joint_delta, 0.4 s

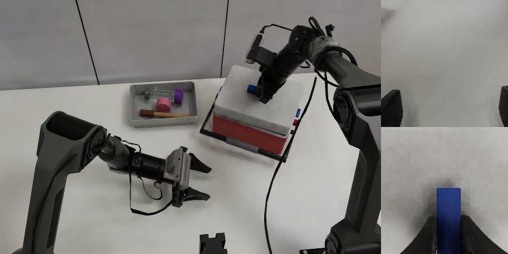R joints 4 115 -91 18 57 -67, 451 -224 145, 22 28 -93, 87 -48 6, 16. L joints -28 133 -56 79 -61 -19, 246 -53 36, -16 -89 -42, -98 18 1, 71. Camera -211 34 919, 58 -6 -81, -10 -99 0

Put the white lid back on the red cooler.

R517503498493502519484 L500500500500500500501
